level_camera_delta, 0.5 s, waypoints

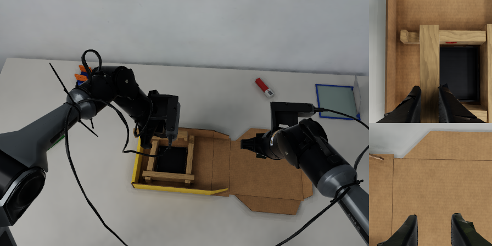R 193 676 283, 0 94 34, 100 1 -4, 25. L -51 699 334, 39 92 -5, -8 -1 -100, 14. Camera 821, 0 89 46, 100 0 0

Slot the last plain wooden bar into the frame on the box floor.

R500500500500500500501 L525526517501500497486
